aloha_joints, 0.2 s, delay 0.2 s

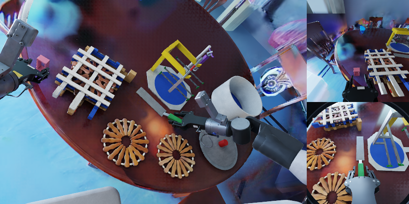R joints 6 81 -46 -97 56 9 17, 388 -329 30, 49 41 -77, 64 -77 0, 41. L joints -53 54 87 -87 -70 5 2, 554 164 83, 69 -48 -55, -57 -82 0, 46. Camera 136 197 697, 38 -51 -77, -22 -86 46
[-0.924, 0.935, 1.512, -1.516, -1.214, 0.093, 0.030, 0.65, 0.106, 1.416, -0.811, -1.693, 0.971, 0.150, 0.304, 0.59]

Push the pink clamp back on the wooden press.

[-0.927, 0.891, 1.511, -1.446, -1.208, 0.076, 0.007, 0.66, 0.106, 1.416, -0.811, -1.693, 0.971, 0.150, 0.304, 0.60]
